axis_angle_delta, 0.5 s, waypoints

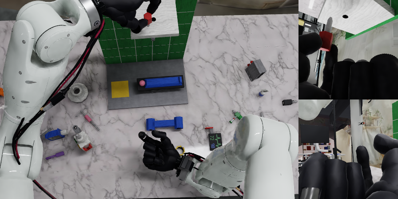R 342 -24 198, 74 27 62, 9 -95 31, 18, tips -12 -144 194, -2 -162 187, -30 -137 94, -13 -136 82, 2 -128 80. L 551 -29 497, -22 -59 -78, 90 -44 7, 16, tips -27 155 182, -18 167 177, -29 139 85, -18 136 76, 1 130 70. Camera 165 -24 1124, 29 0 -96, -2 -100 0

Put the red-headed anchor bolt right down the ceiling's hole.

right position: 0.0 0.0 0.0; rotation: 0.83 -0.11 -0.55 0.1; gripper: 2.2; thumb: 0.1 -0.1 0.0; index: 0.0 0.1 -0.1
left position: 2.8 -0.9 -0.8; rotation: 0.22 0.97 -0.09 3.7; gripper: 0.0; thumb: 0.0 0.0 0.0; index: 0.0 0.0 0.0
